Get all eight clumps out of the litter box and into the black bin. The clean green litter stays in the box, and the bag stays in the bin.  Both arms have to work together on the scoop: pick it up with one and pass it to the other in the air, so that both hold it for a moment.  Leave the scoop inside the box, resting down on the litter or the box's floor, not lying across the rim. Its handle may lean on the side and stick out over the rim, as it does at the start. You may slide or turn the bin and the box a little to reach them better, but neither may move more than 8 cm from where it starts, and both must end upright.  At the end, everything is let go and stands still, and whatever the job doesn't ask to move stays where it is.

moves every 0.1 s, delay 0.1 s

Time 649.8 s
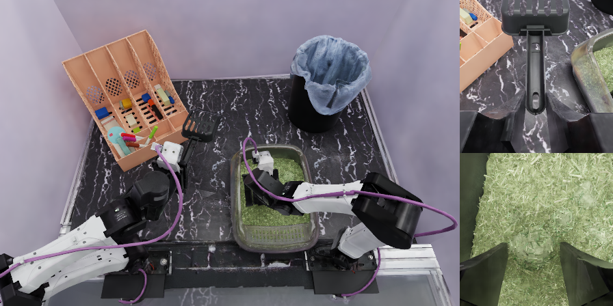C559 R516733351477574564597510523059 L463685354530529591595502468021

R500500500500501500460
R500499501501501500460
R501499502501501500460
R501499501501501500460
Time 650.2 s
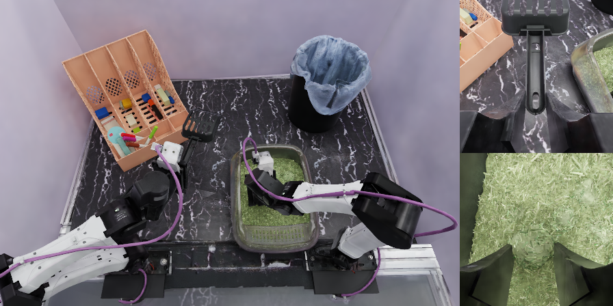C559 R516734350477574563597510523047 L463685354530529591595502468021

hold
hold
R501499502
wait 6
R500493502502500502490
R499487503503500503490
R497472504506500508490
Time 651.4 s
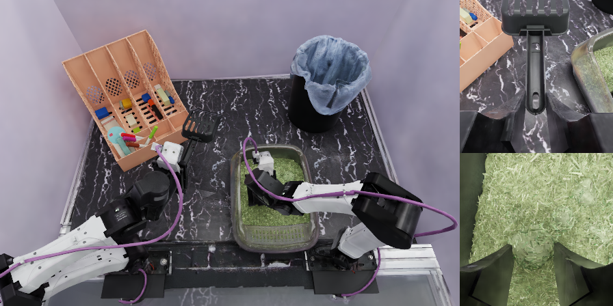C559 R516733351478574563597510523047 L463685354530529591595502468021

R494457506509500513490
R497436506508500512490
R501423504506500509490
R507417506504500504490
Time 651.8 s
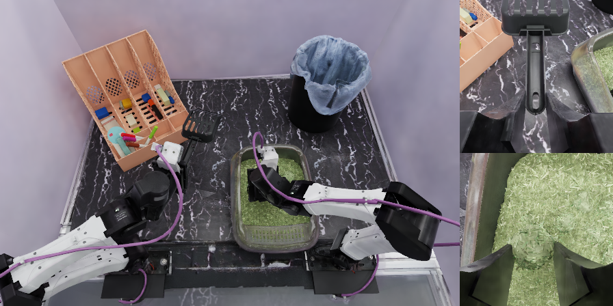C559 R515718352470566569595519523047 L463685354530529591595502468021

R511415508503500502490
R524427518504499497490
R534439527504499493490
R540446538506498490490
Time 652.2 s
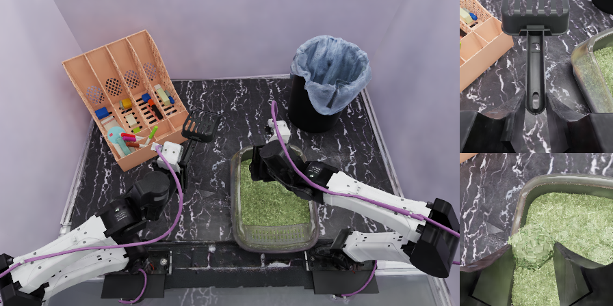C559 R519691359471559575596522519047 L463685354530529591595502468021

R540446543508497490490
R536443547510495491490
R533444550511494491490
R531444552512494491490
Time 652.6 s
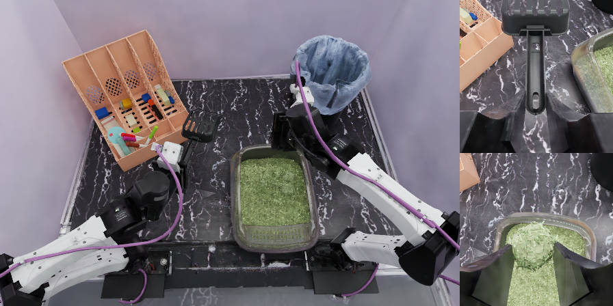C559 R532675373479555581598515515047 L463685354530529591595502468021

R530443553512493491490
R530444555512494492490
R531446557512494492490
R533456560510496493490
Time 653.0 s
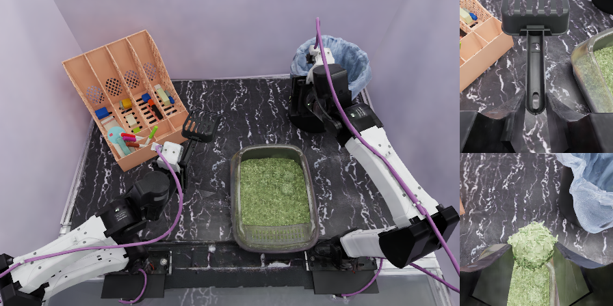C559 R547656393487546588599505512047 L463685354530529591595502468021

R534464561508497494490
R536478565506499495490
R538487567504501496490
R540498569502503497490
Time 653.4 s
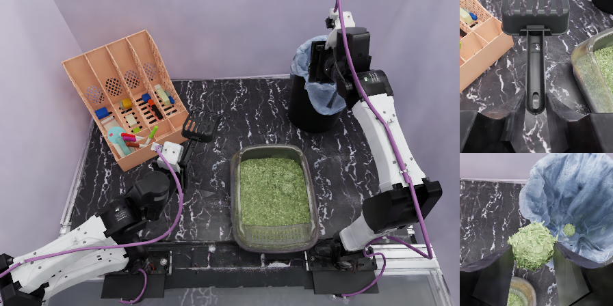C559 R562649413496543590600499505047 L463685354530529591595502468021

R542503571500504498490
R536516563497503499490
R529526554494502500490
R516544538489499500490
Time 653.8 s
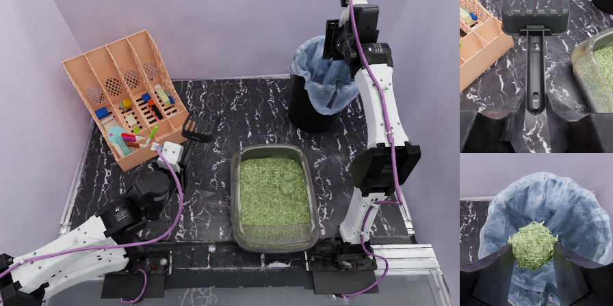C559 R576654434505547588600498495047 L463685354530529591595502468021

R507554528486497500490
R501555518485496500490
R499551514486495501490
R499537510490495501490
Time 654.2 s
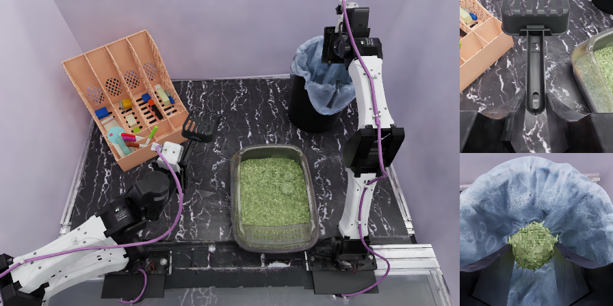C559 R579673442506561579600497494047 L463685354530529591595502468021

R499525508494495501490
R499511505498496501514
R498500505501496501509
R498494506503496501509
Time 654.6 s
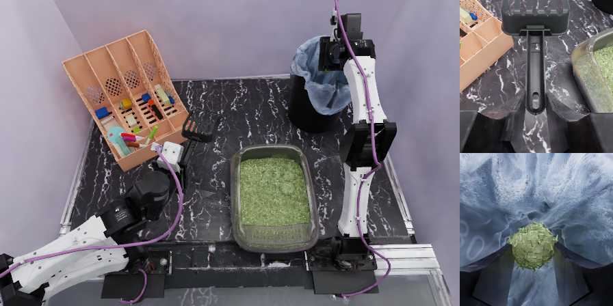C559 R579681442506568573600496495056 L463685354530529591595502468021

R498493506503496501500
R498496506503496501500
R498499506502496501500
R498501505502496501500
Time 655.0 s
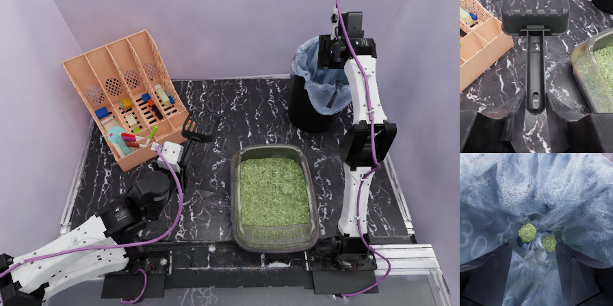C559 R579679442505566575600497496056 L463685354530529591595502468021

R498501505502497501500
R499500505
R499500503
R499502501
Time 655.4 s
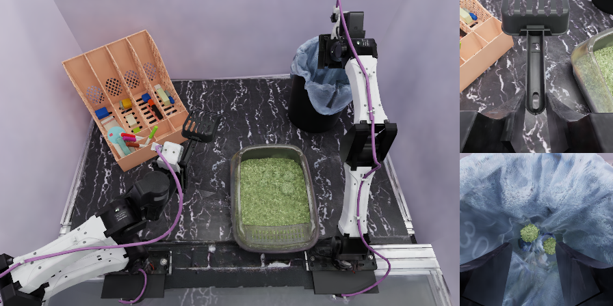C559 R578678444502565576600498499056 L463685354530529591595502468021

R500503500
hold
R500497499
R500496499
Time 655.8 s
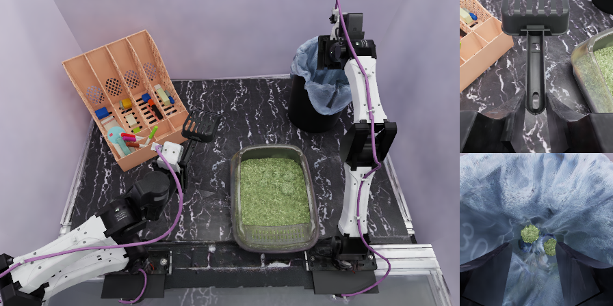C559 R578680444502566575600498499056 L463685354530529591595502468021

R500497499
R500497499
R500497499
R501497499
R499473493506501500492
R497448487513501500491
R494427481519500500486
R491406477525499500491
R481406469525497500492
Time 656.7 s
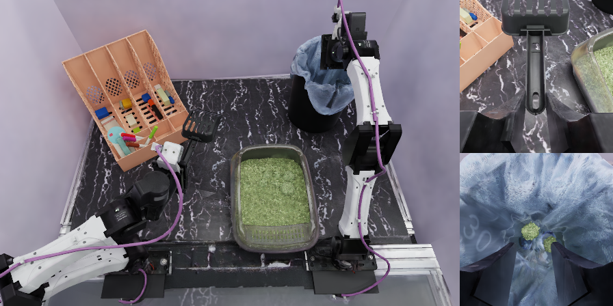C559 R578673440502562579600498499043 L463685354530529591595502468021

R471422462522495500500
R456451450514492501500
R443470443509489501500
R439484440507485500500
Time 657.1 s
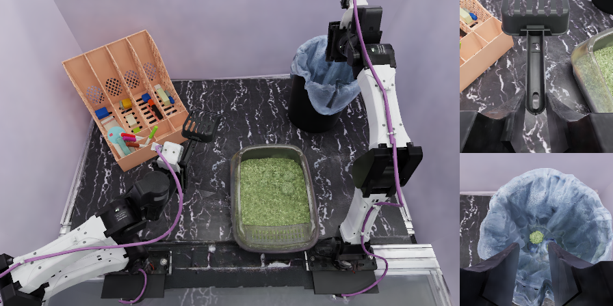C559 R569651424496545589600497506037 L463685354530529591595502468021

R441490439506483500500
R445501440505479499500
R446510443504475498500
R446525446502469496500
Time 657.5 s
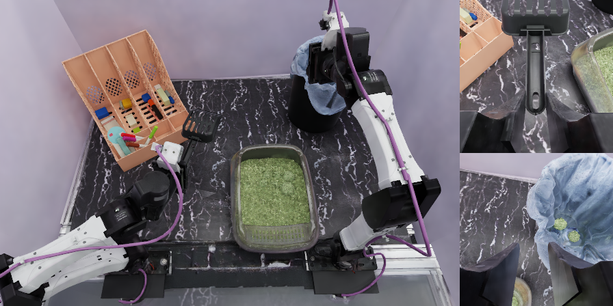C559 R552651404480543588597496524037 L463685354530529591595502468021

R446536448501464494500
R446546449500459493500
R445552448500456492500
R444554447500453493500
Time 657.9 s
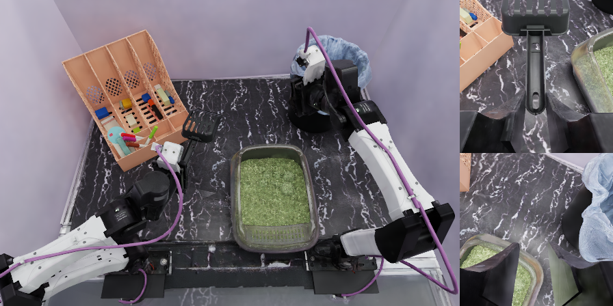C559 R539666387455549575583493555037 L463685354530529591595502468021

R444554446501452493500
R445553445501451493500
R446553444501451494500
R450554449501456495500
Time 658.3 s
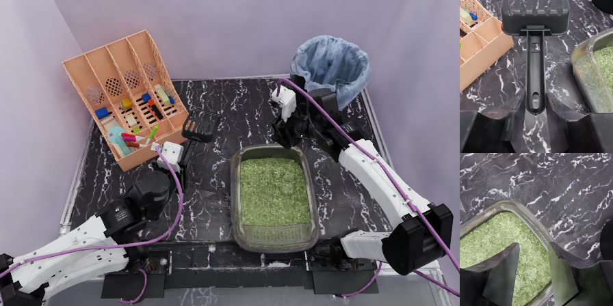C559 R525685372432556548552490585037 L463685354530529591595502468021

R455558455500461496500
R463565468500471497500
R469570479500480498500
R475563488501488500500
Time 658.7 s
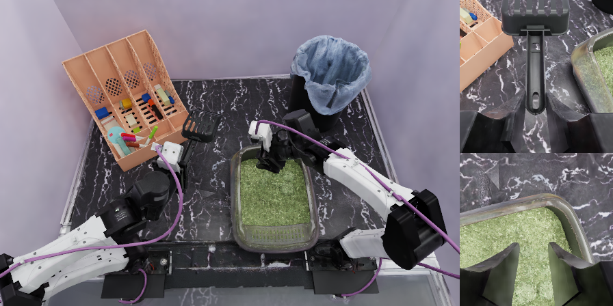C559 R514705360425561524523490597037 L463685354530529591595502468021

R478553496502492502500
R481536501504495504500
R484525503504497504500
R487513501503497504500
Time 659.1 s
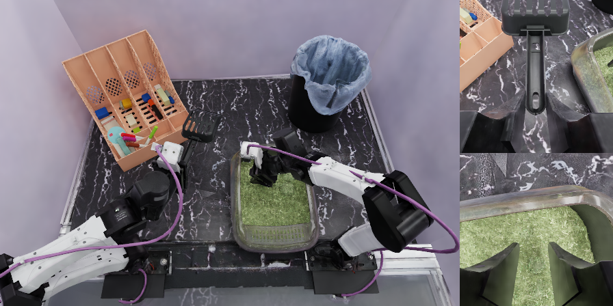C559 R511720359424561521518490598037 L463685354530529591595502468021

R489506500502498503500
R492504498
R495506495
R497508493497498499500
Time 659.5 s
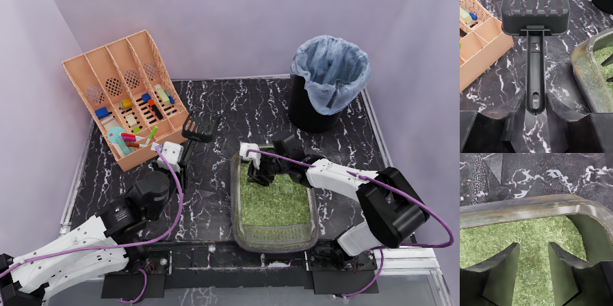C559 R509719361422558523518485597037 L463685354530529591595502468021

R498509493496498499500
R498508493496499499500
R499506494497499499500
R499503495
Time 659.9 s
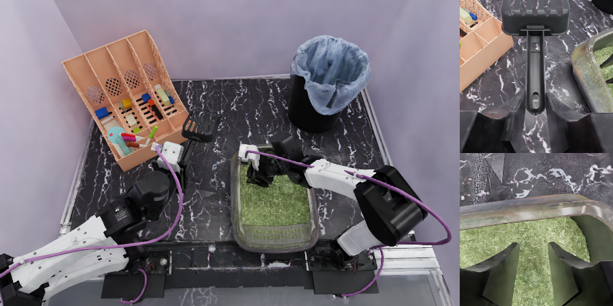C559 R509721360422559521517487598037 L463685354530529591595502468021

R499501498
R500500499
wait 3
R499513497496500498500
R499525495493500495500
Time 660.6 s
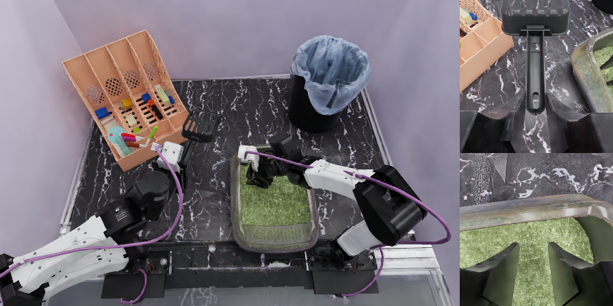C559 R508722359422559520517488598037 L463685354530529591595502468021

R498533493491500493500
R498532494492500493500
R498521498495500495500
R498513502498501497500
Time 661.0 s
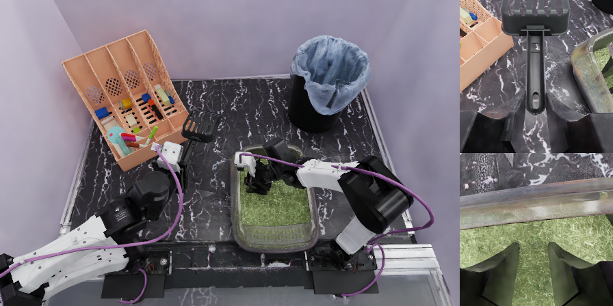C559 R508733355427567512515499599037 L463685354530529591595502468021

R498504505
R498501505
R498501505
R499501505
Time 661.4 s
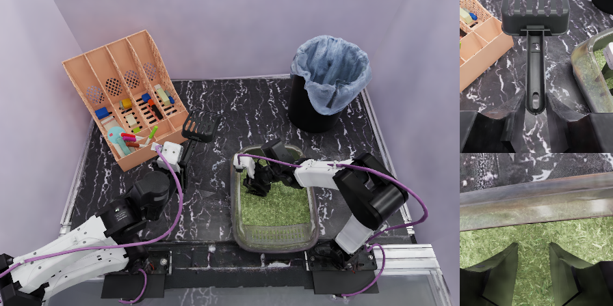C559 R508734355427567512515499599037 L463685354530529591595502468021

R499501505
R499501504
R499501504
R500501504
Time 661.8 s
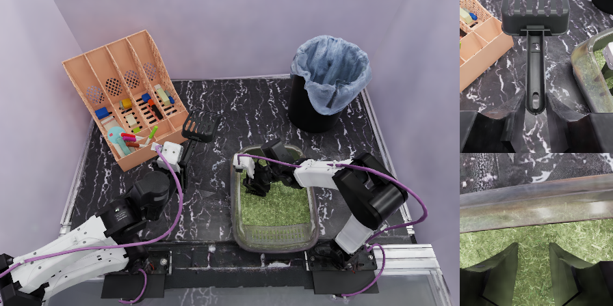C559 R508734356427567512515499599037 L463685354530529591595502468021

R501501504
R501501503
R502501502
R502500501
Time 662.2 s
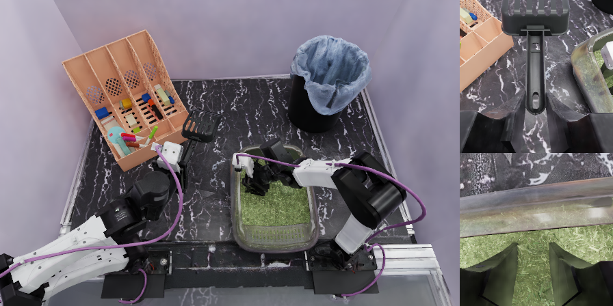C559 R507734356427567512515498599037 L463685354530529591595502468021

R502500500
hold
R501500500499500499462
R501500500499500499462
R501500499499500500475
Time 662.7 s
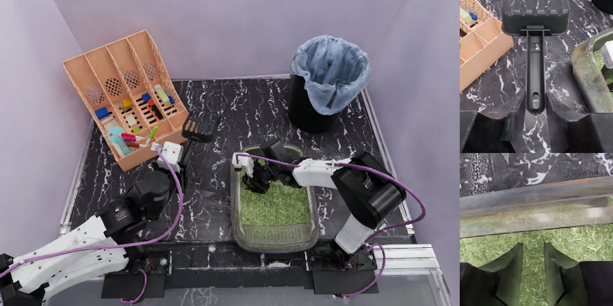C559 R507734357428568513516498599021 L463685354530529591595502468021

R501500498499500500479
R501500498499500500479
R501500498499500500479
R501500498
hold
R501500498
hold
R501501498
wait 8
R501494500501499502490
R501488501503499503490
R501473503507499506490
R500458507512499509490
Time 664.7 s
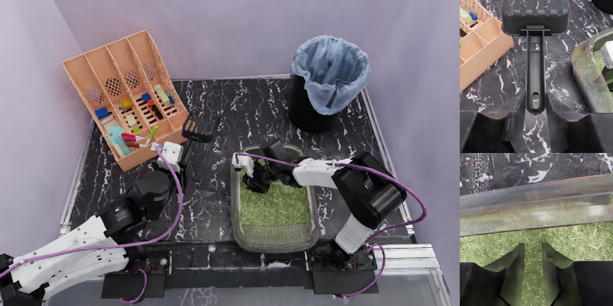C559 R509734356428569512516499599021 L463685354530529591595502468021

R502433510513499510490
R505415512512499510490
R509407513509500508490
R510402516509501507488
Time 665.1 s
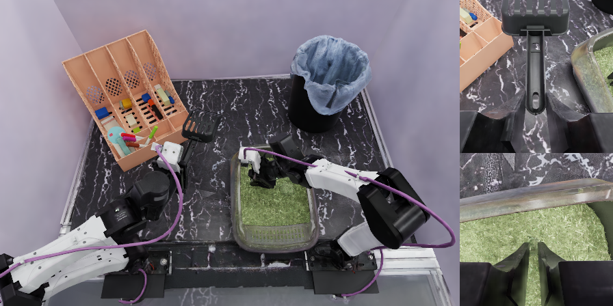C559 R511719356425564518519495598006 L463685354530529591595502468021

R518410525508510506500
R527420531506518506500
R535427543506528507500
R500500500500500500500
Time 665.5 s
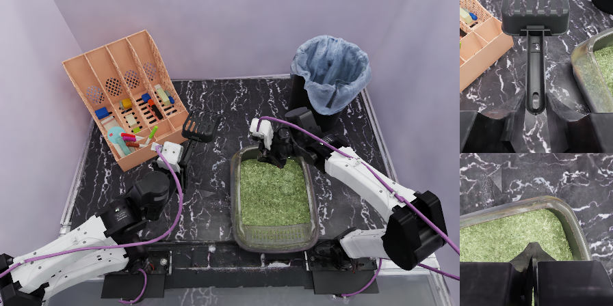C559 R519692364425558532533491594000 L463685354530529591595502468021

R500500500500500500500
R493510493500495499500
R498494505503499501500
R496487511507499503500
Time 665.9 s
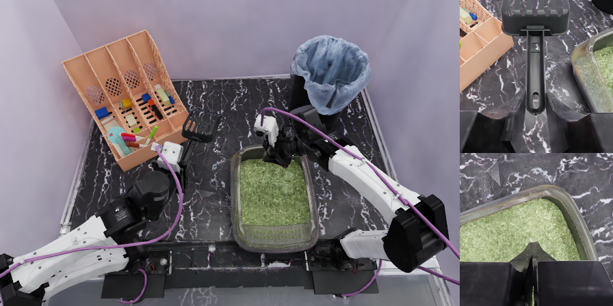C559 R520695361427562529534496594000 L463685354530529591595502468021

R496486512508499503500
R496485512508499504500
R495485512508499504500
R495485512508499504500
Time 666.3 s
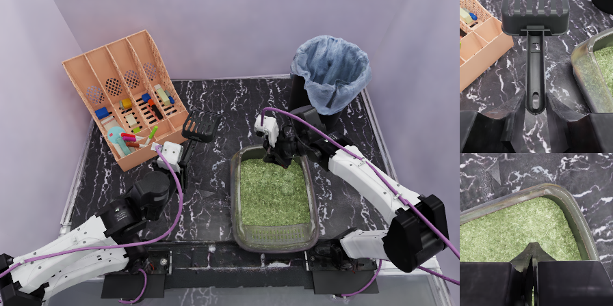C559 R520695362427562529535497594000 L463685354530529591595502468021

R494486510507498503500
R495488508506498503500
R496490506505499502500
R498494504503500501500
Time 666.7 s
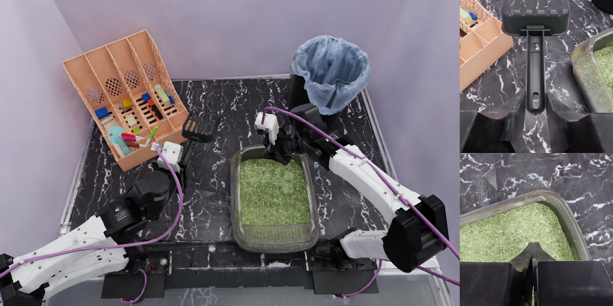C559 R519692364425559531534492594000 L463685354530529591595502468021

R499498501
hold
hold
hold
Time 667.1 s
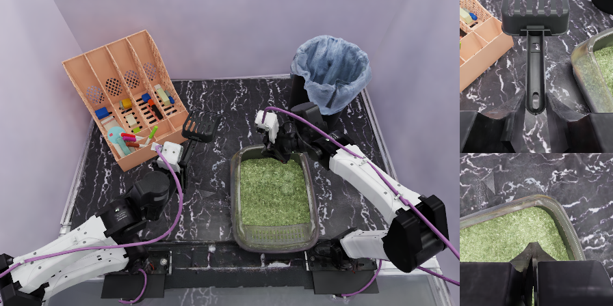C559 R519692365425558532534491594000 L463685354530529591595502468021

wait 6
R494506497498499496500
R478520488496496489500
R463533477494493481500
R462541472493492479500
